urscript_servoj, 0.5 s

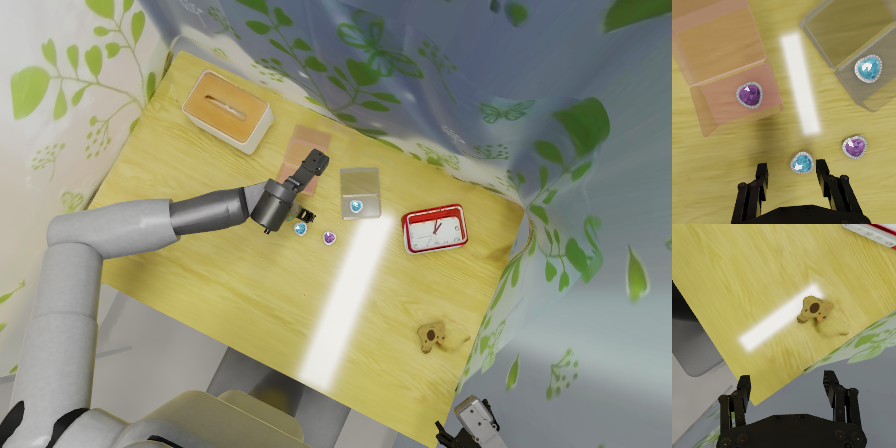R joints -76 51 70 -135 19 34 71, 207 -325 241, 22 38 -90, 86 -50 0, 72. L joints -57 35 77 -88 -132 42 69, 451 135 81, 20 -3 -98, -12 -99 0, 49. Camera 308 -30 1096, 14 7 -99, 43 -90 0
servoj([-1.3293, 0.8986, 1.2212, -2.3645, 0.3336, 0.6007, 1.2320]) # right
rq_move(0) # right
servoj([-1.0029, 0.6073, 1.3362, -1.5277, -2.3061, 0.7283, 1.2090]) # left
rq_move(83) # left

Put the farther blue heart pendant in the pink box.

servoj([-1.0102, 0.6412, 1.4330, -1.6155, -2.2571, 0.6948, 1.1404]) # left
